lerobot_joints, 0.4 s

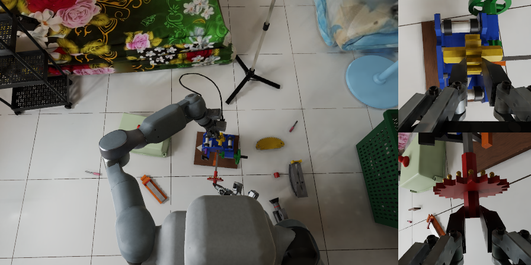R joints -99 58 4 108 67 -9 2, 242 -35 147, 57 58 -58, -6 -67 -74, 17. L joints -5 -66 57 -74 -22 33 62, 461 -50 258, -16 -40 -90, -98 16 11, 16. Camera 59 51 1515, 32 0 -95, 0 -100 0
{"right_j1.pos": -98.8, "right_j2.pos": 57.9, "right_j3.pos": 3.6, "right_j4.pos": 108.4, "right_j5.pos": 66.6, "right_j6.pos": -9.2, "right_j7.pos": 2.0, "right_grip.pos": 17, "left_j1.pos": -4.9, "left_j2.pos": -65.9, "left_j3.pos": 57.4, "left_j4.pos": -74.1, "left_j5.pos": -21.8, "left_j6.pos": 33.0, "left_j7.pos": 61.7, "left_grip.pos": 16}

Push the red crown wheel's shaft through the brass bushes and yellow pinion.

{"right_j1.pos": -98.8, "right_j2.pos": 57.9, "right_j3.pos": 3.6, "right_j4.pos": 108.4, "right_j5.pos": 66.6, "right_j6.pos": -9.2, "right_j7.pos": 2.0, "right_grip.pos": 3, "left_j1.pos": -2.8, "left_j2.pos": -67.6, "left_j3.pos": 58.7, "left_j4.pos": -70.1, "left_j5.pos": -20.9, "left_j6.pos": 31.7, "left_j7.pos": 60.1, "left_grip.pos": 0}
